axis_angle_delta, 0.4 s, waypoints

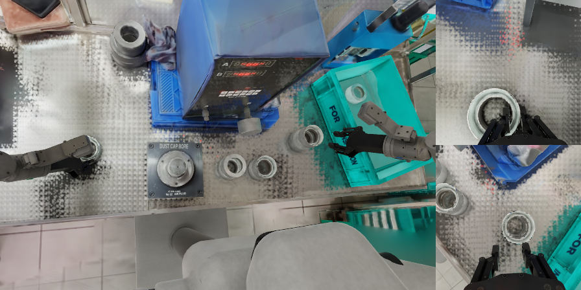R 314 -342 182, 30 38 -88, 80 -60 2, 33. L 319 338 22, 20 -59 -78, -95 -32 0, 15. Camera 172 203 866, 19 -27 -94, -9 -96 25

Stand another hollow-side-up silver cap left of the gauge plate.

right position: -0.8 0.2 -3.2; rotation: 0.24 0.97 0.07 1.1; gripper: 3.4
left position: 0.2 -0.2 0.2; rotation: -1.00 0.01 -0.06 0.4; gripper: 3.4
